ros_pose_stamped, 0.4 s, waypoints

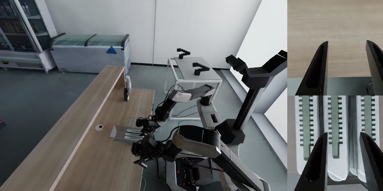R 497 -6 75, 62 -4 -79, -6 -100 1, 27. L 500 204 136, 71 -4 -70, -6 -100 0, 33. Camera 422 538 864, 8 -78 -62, -99 -11 0
right_pose: {position: {x: 0.4969, y: -0.0064, z: 0.0751}, orientation: {x: 0.945, y: -0.025, z: 0.326, w: 0.013}}
right_gripper: {position: 0.0273}
left_pose: {position: {x: 0.4999, y: 0.2045, z: 0.1355}, orientation: {x: 0.922, y: -0.028, z: 0.386, w: 0.013}}
left_gripper: {position: 0.0332}

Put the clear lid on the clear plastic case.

right_pose: {position: {x: 0.4876, y: -0.0331, z: 0.1117}, orientation: {x: 0.939, y: -0.021, z: 0.343, w: 0.004}}
right_gripper: {position: 0.0265}
left_pose: {position: {x: 0.4984, y: 0.1944, z: 0.1377}, orientation: {x: 0.922, y: -0.035, z: 0.386, w: 0.015}}
left_gripper: {position: 0.0337}
